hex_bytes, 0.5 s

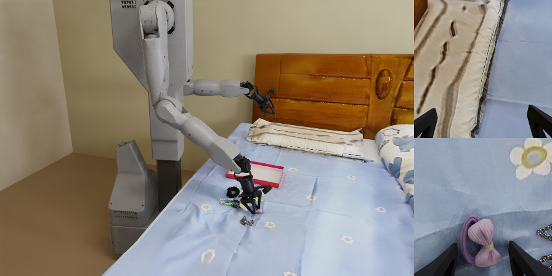R 219 869 1438, 32 92 -21, -53 -1 -85, 52. L 405 607 2171, 78 63 -2, -15 15 -98, 89. Base. Camera 893, 0 34 94, 100 0 0

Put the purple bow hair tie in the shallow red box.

8397DD86582F7FE80289C80080080080080080003C800800800
